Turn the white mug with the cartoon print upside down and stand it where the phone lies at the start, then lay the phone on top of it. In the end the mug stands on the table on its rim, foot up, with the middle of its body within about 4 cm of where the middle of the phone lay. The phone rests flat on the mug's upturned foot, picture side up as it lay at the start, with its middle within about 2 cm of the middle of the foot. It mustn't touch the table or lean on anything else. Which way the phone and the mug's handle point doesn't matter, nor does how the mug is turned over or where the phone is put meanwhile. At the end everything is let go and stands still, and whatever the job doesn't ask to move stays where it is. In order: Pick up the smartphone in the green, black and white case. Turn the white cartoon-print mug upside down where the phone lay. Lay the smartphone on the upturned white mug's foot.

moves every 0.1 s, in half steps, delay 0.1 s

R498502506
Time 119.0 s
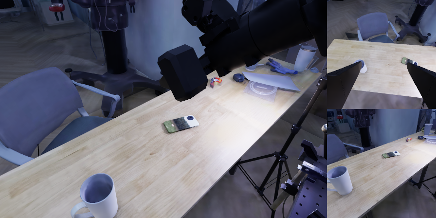C538 R507541328443563552569502573086

R493508520500502500500
R486516541498506498500
R478526565498510498500
R475538585498512498500
R476550601498514498500
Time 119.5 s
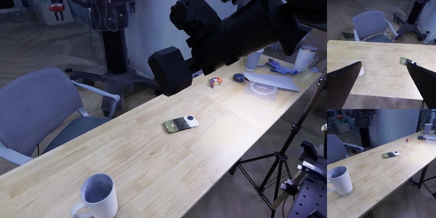C538 R503547340447565554573503569086

R479564615496516496500
R485580625496518496500
R496594634496520496500
R508610637496520496500
R520622633496520498500
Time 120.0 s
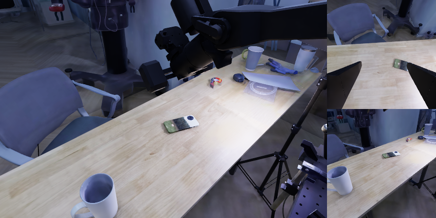C538 R500567368457569558582502558086

R531636626496520498500
R544644615496520496500
R552646601496518496500
R559644587496518498500
R562636572496516498500
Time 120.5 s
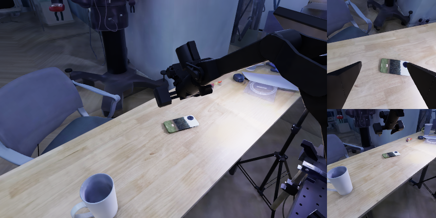C538 R511604396470573561590502543086

R561624556496514498500
R556612541496512498500
R546590531498510498500
R535564520500508500500
R519536511
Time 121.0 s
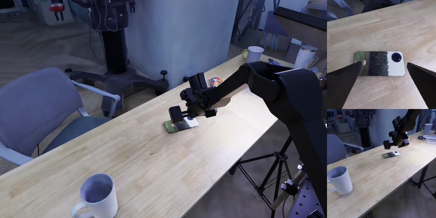C538 R525632406478576561595501532086

R508512506
hold
R498496502
R498496502
hold
R502500508500502500500
R509504523498504498500
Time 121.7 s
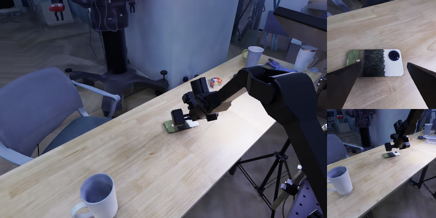C538 R526636407479575562595501531086

R514508543498506498500
R525512559496508500500
R530516566496508500500
R534518564496508500500
R535516558496508498500
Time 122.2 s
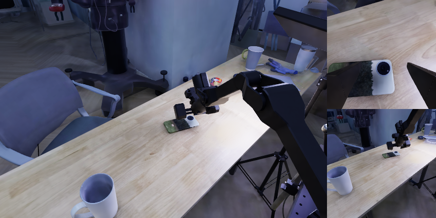C538 R531639420483577561597501525086

R535516548496508498500
R528512534498506500500
R517508519
R506502508
hold
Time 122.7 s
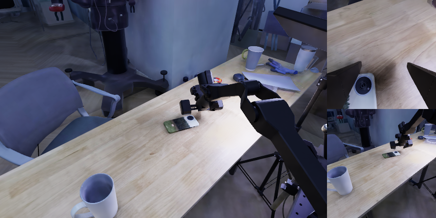C538 R538642429487579560598501520086

hold
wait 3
R500510500
R500520500
R500522500
R500518500
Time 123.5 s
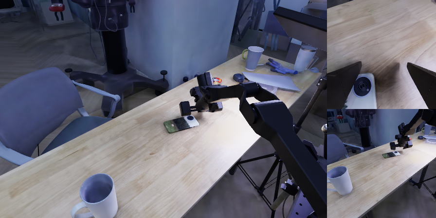C538 R538645428487579560598501520086

R502508496
R505502490
R509504484496502500500
R511502483494502500500
R513504481492502498500
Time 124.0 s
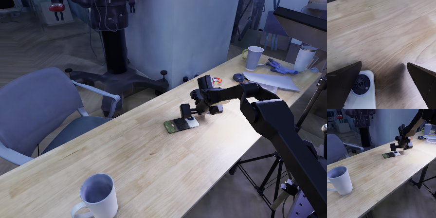C538 R539646426487579559598501520086

R515506479492502498500
R513506479
R513506477
R511506477
R513508477
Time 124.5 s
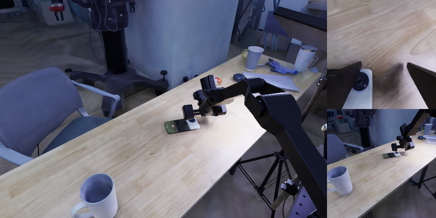C538 R541645422487581558598502519086

R511510477496502500500
R513510475
R510510471
R510510469
R508510466
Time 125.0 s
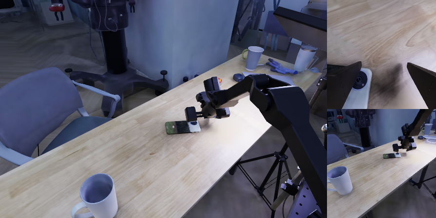C538 R544645418488581558598502518086

R510510465
R508510462
R508512462
R510510465
R504512462
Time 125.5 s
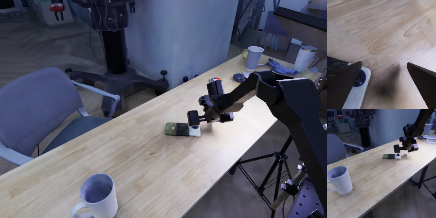C538 R545644410487580558598502518086

R502512462
R500512464496498498500
R500512462
R500512462
R500512470
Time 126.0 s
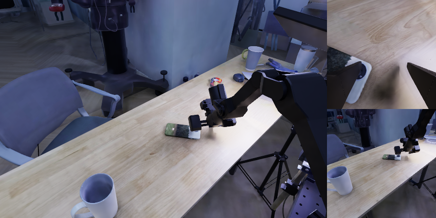C538 R546644404488581558598502519086

R496512470498496500500
R494510468
R492512461
R492512461496496498500
R492512461496494500500
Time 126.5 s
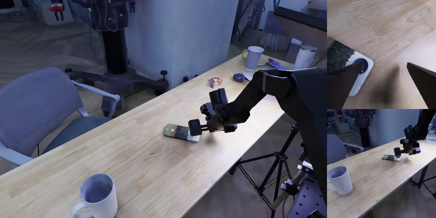C538 R545644398487580559598501520086

R494512472
R491510475
R490512471496496498500
R488512469496496498500
R488510471496496500500
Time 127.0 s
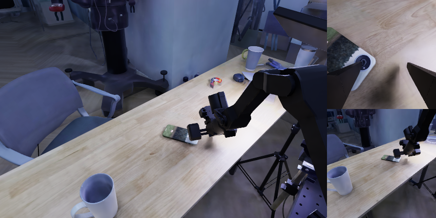C538 R543644392485580558597501523086

R488512471496496500500
R489510475
R491512477496496500500
R491510479496496498500
R497498484
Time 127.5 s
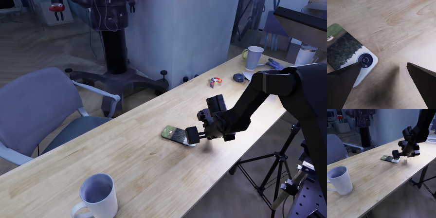C538 R540644389484580558597501525085

R499488486
R500478492
R502472498
R500482500
R500494500
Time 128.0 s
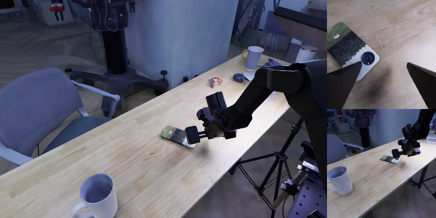C538 R540640386484582555596501527085

hold
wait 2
R498502500500496500500
R486502505498486500500
R473502509496472496500
R459502512494458494500
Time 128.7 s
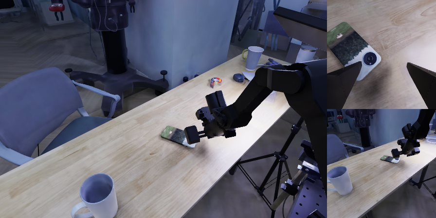C538 R538641386481583553595501533085

R451504509494448496500
R447500509496444498500
R446496507498442498500
R446492505500442500500
R452490503502446502500
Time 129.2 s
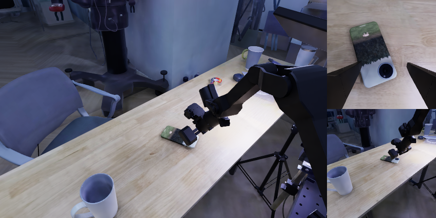C538 R526641388462585537571501571085

R460490500502454504500
R470492500502466504500
R480492501502480502500
R494496500502492500500
hold
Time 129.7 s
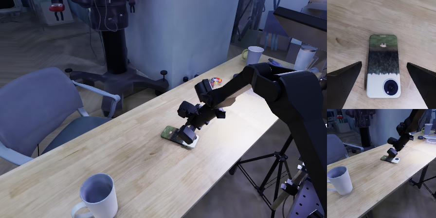C538 R518639389450583525546501589085

hold
hold
hold
R498506502
R496512502
R498514504
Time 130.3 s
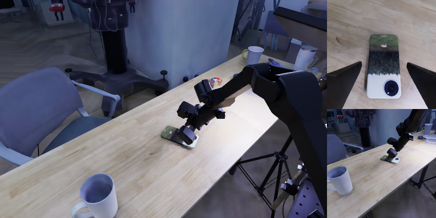C538 R518640389450583525546501589085

R496514502498500498500
R498510502
R498508502
R498508504
R498508504
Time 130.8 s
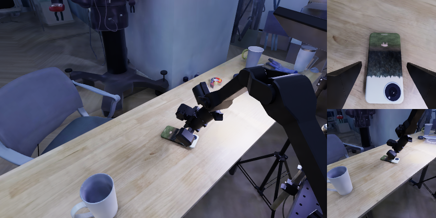C538 R517643389451584524545502589085

R498508504
R498510504500500498500
R498508502
R498508502
R498510502498500498500
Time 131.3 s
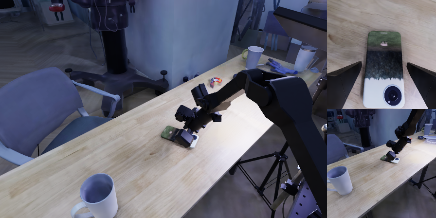C538 R517645389451584524545501589085

R498510502
R498508502
R500506500
hold
hold
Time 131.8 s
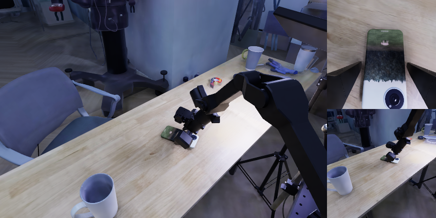C538 R516647389452585523545501589085

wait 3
R498500500500500500495
R500500500500500500495
R500500502500500500490
R500500502500500500490
R498498500500500500495
R502498500500500500490
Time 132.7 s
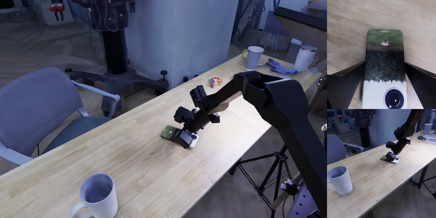C538 R516647390452585523545501589073

R500500500500500500495
R500500500500500500495
R500488500500500500490
R498474500500500500495
R498468500500500500495
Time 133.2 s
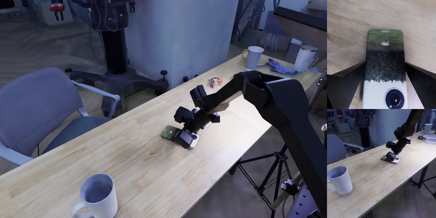C538 R516646389452585523545502589071

R500468502502500500495
R500476500502500500505
R500488500
hold
hold
